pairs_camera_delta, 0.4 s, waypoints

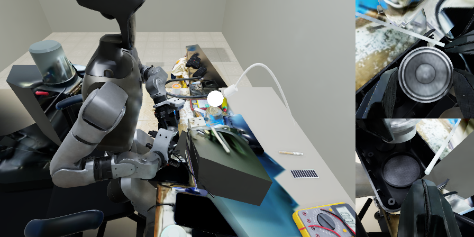R -26 108 670, 36 -13 92, 91 28 -32, 0. L -22 42 696, 34 93 14, -56 31 -77, 51. Camera 577, 1 -73 -68

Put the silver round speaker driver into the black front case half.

R: position x=-3 y=+10 z=+2 rotation rx=-1.2 ry=-0.9 rz=+1.8 | L: position x=-4 y=+7 z=-5 rotation rx=-0.4 ry=+1.0 rz=+1.4 grip=-14
